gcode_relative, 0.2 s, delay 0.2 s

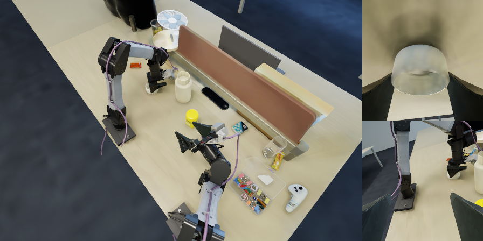R 182 -35 285, 3 96 26, 96 5 -28, 86. L 282 429 29, -1 0 -100, -40 -92 1, 73. Camera -23 -273 877, 30 41 -86, 79 -61 -1

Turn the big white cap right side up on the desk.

T1 G91 G1 X-8.4 Y2.1 Z-2.3 A0.0 B-5.1 C-0.7 S86.8
T2 G91 G1 X-0.4 Y-0.6 Z15.3 A-0.1 B0.2 C0.0 S31.4
